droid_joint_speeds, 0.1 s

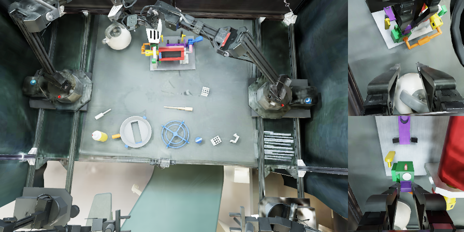R joints -26 51 -51 7 78 -29, 247 89 78, -1 21 -98, -100 -4 0, 19. L joints 63 18 7 -38 76 90, 291 178 109, -39 -48 -79, -91 32 25, 29. Camera -291 -28 1016, 18 0 -98, 4 -100 0

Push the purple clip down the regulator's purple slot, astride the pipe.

[0.00, -0.02, 0.11, 0.00, -0.08, -0.01, 1.00, 0.00, 0.00, 0.00, 0.00, 0.00, 0.00, 0.55]
